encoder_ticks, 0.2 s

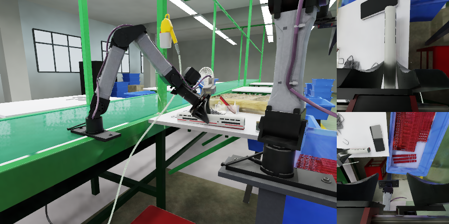R joints -12 86 110 -86 -5 -10, 280 -363 298, 46 -2 -89, -2 -100 1, 87. L joints -38 111 62 7 29 45, 340 -30 32, 21 -78 -59, -96 -4 -29, 33. Camera -467 -307 226, 84 51 -19, 52 -86 0
1911,3031,3295,1067,1996,1935,87,1620,3311,2754,2124,2382,2561,33

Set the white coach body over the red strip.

1911,3031,3295,1067,1996,1935,87,1618,3339,2798,2088,2395,2560,0
